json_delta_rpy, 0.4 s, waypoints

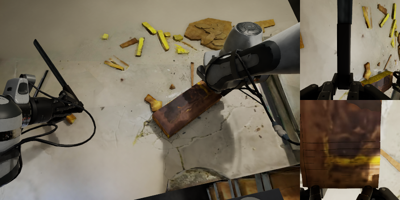R 504 -330 14, -1 2 -100, 91 41 0, 61. L 459 215 156, 30 -57 -77, 36 -68 64, 25. Camera 147 21 772, 43 -8 -90, -19 -98 0

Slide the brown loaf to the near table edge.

{"right": {"position": {"x": -69.0, "y": 74.9, "z": 8.0}, "rotation": {"roll": -1.1, "pitch": -0.7, "yaw": -6.1}}, "left": {"position": {"x": -0.1, "y": 0.0, "z": 0.2}, "rotation": {"roll": -0.1, "pitch": 0.0, "yaw": 0.0}, "grip": 0.00}}
